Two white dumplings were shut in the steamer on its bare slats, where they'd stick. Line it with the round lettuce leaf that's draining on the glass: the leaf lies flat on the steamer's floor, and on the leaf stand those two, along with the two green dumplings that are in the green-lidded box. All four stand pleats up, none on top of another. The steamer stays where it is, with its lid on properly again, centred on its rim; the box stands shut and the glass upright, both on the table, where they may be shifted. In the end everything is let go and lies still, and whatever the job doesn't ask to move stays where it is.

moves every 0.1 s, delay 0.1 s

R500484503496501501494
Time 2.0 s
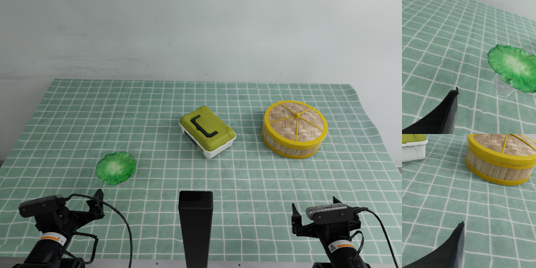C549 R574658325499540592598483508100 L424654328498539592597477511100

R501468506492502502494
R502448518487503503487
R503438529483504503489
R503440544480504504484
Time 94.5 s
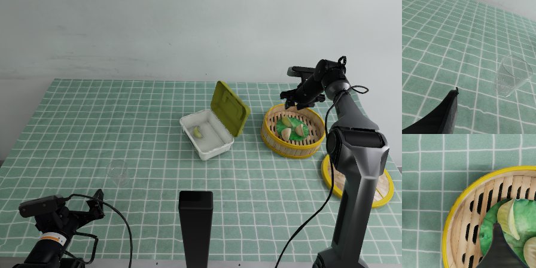C549 R580658417488592538599512503038 L424654328498539592597477511100

R502497498
R502496498
R502497499
R501497500
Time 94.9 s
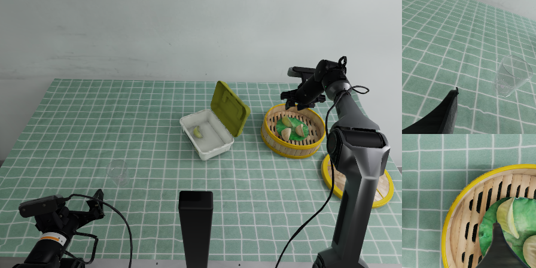C549 R581657416488592538599512503038 L424654328498539592597477511100

hold
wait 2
R498494484498500500500
R497490468496501500500
R484486451494499499500
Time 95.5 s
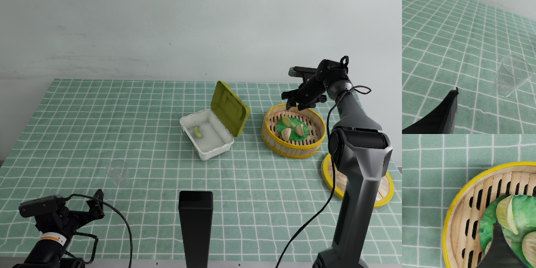C549 R580656412487592536599513503038 L424654328498539592597477511100

R472485443493497498500
R456487444494492498500
R443490448496488497500
R434494454497485497500
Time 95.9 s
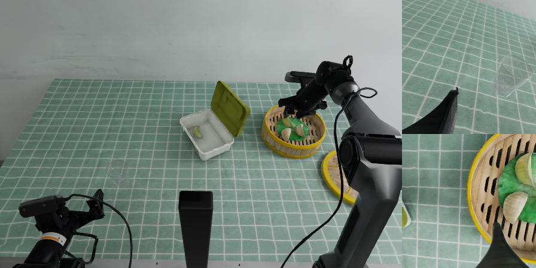C549 R568649394485594530599512510038 L424654328498539592597477511100

R431497460498484497500
R428499469500483497500
R426500474501482497500
R425503481502482497500
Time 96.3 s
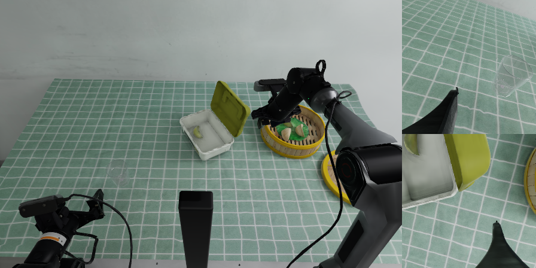C549 R543647383481595526595511530038 L424654328498539592597477511100

R424505486502482497500
R423509496503484498500
R422514504504486498500
R426522517505490499505
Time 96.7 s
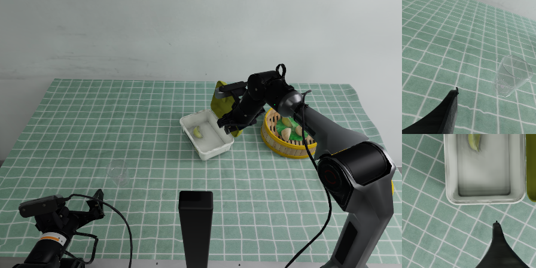C549 R514649381476594525586508551039 L424654328498539592597477511100

R430526527506493499505
R447532544506499500500
R462536555507503501500
R484535556506507501500
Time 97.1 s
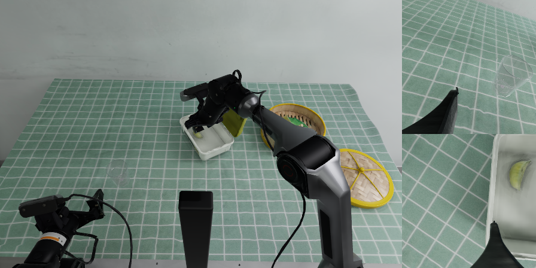C549 R496657392474592530584506555043 L424654328498539592597477511100

R498531552505508500500
R505520534503506500500
R505511518502504499500
R503506506
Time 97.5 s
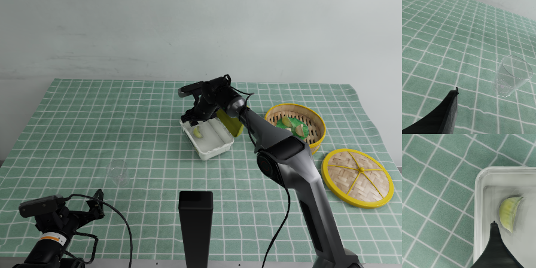C549 R496664404475590535587505550043 L424654328498539592597477511100

R500504503
R500504502
R500505502
R499504501
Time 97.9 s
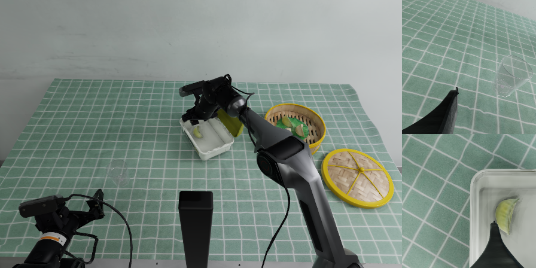C549 R497664405476590536587504549043 L424654328498539592597477511100

R499503500
hold
hold
hold
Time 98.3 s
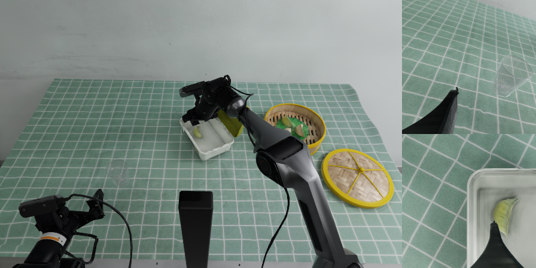C549 R497665405477590536587503548043 L424654328498539592597477511100

R498510502499501500500
R497520504499502500500
R496531507498503500500
R495537508497504500500
R495536507497504501500
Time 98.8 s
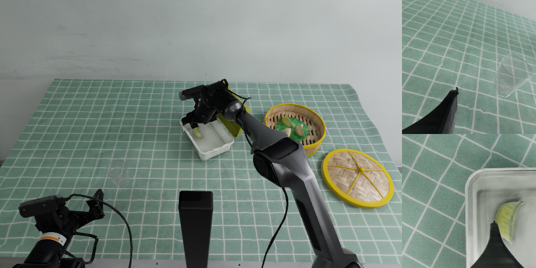C549 R496673407478591535589504546043 L424654328498539592597477511100

R495532507498503501500
R496523506
R496516504
R497507502
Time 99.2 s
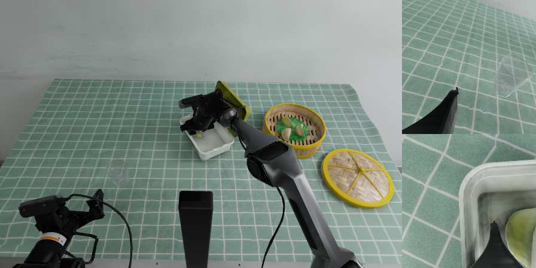C549 R495683409479592533590505544043 L424654328498539592597477511100

R498503501
R499502500
R499502500
R500502500499501500460
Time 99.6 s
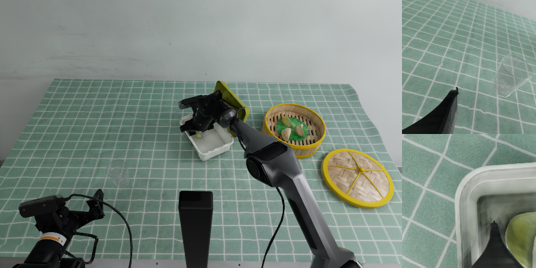C549 R495683409478592534590505544043 L424654328498539592597477511100

R499502500499501500460
R500501499499500500473
R501500498499500500476
R501500498499500500476
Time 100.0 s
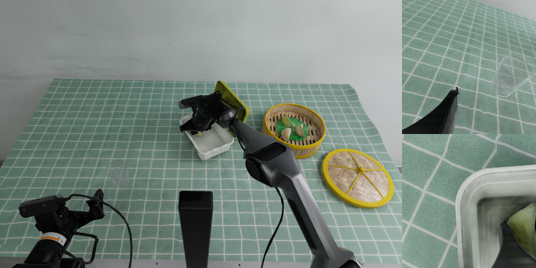C549 R494684410478591534590506543025 L424654328498539592597477511100

R500500498499500500476
R502489496
R503478494
R505463492501500500490
R505449492503500502490
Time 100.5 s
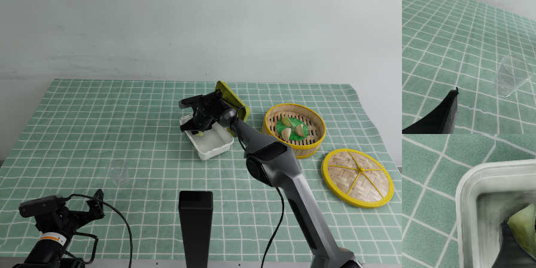C549 R496680408479592533590505543025 L424654328498539592597477511100

R504451494504500502490
R503458495503500502490
R502476496
R501488497
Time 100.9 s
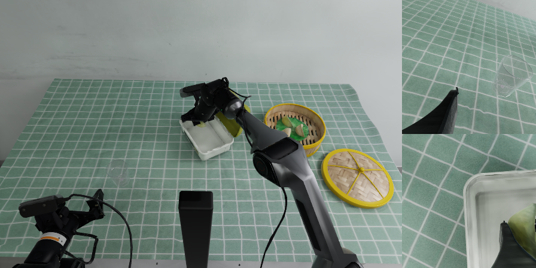C549 R497666407477591535590506543025 L424654328498539592597477511100

R500494499
R499495500
R499495500
R499495500
R499495500
R499495500
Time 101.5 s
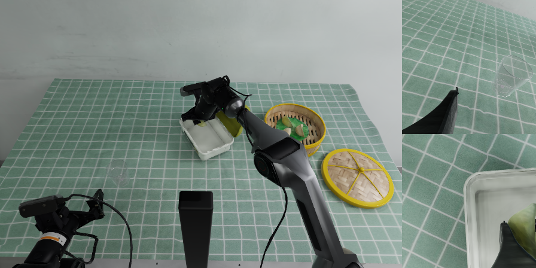C549 R497666406477591536590506543025 L424654328498539592597477511100

R499497500
hold
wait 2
R506497487500498500490
R513493474500497500490
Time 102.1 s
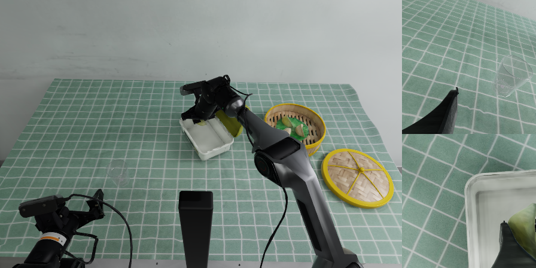C549 R498665404478591535590506543025 L424654328498539592597477511100

R522486455501495501490
R526481444503493501490
R534479437503492502490
R539479437503492502490
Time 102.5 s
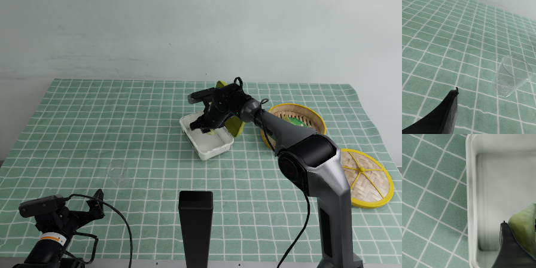C549 R508658384475591534587505549025 L424654328498539592597477511100

R554482455503494501490
R566485473503497500490
R577491502503500500490
R580496520502502500490
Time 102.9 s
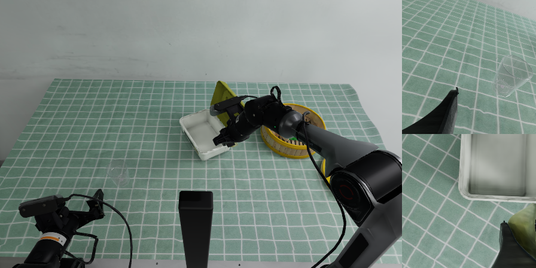C549 R529652375474590535586505552025 L424654328498539592597477511100

R578503534501502499490
R575509539
R570514545499497498490
R566519550498495498490
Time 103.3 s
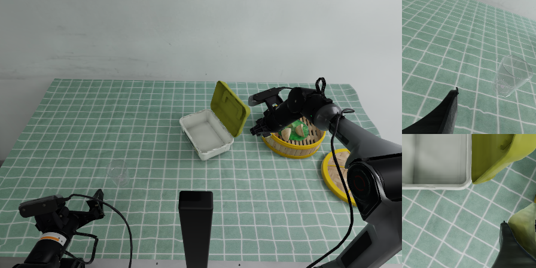C549 R552652386475589537587503550025 L424654328498539592597477511100

R564522552500493498490
R564522552501491499490
R563522552504489500490
R563522553506488500490
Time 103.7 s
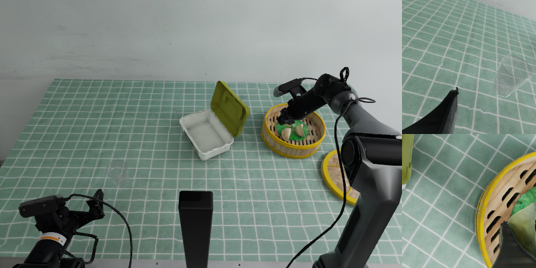C549 R574658404474589537582500557025 L424654328498539592597477511100

R554525546506488499490
R545528540505489499490
R524533525500492500490
R508536513495496502490
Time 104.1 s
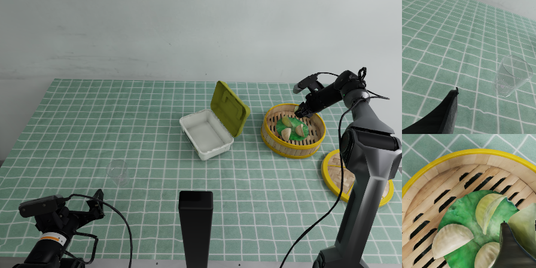C549 R590666418471587540575495565025 L424654328498539592597477511100

R499531505494498502490
R496525502496499502490
R498516501
R499509501
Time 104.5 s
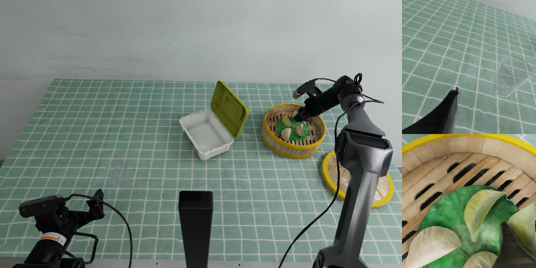C549 R590674419469588535574499567025 L424654328498539592597477511100

R499507501
R499506501
R499506501500500500514
R499505501500500500510
R499504501500500500508
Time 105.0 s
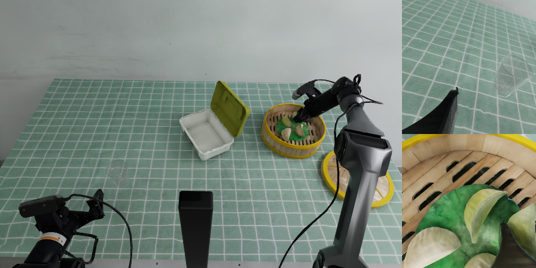C549 R590674419470588536575499567034 L424654328498539592597477511100

R500504500
R502492497501500500500
R503480495503500500500
R506464493506500500500
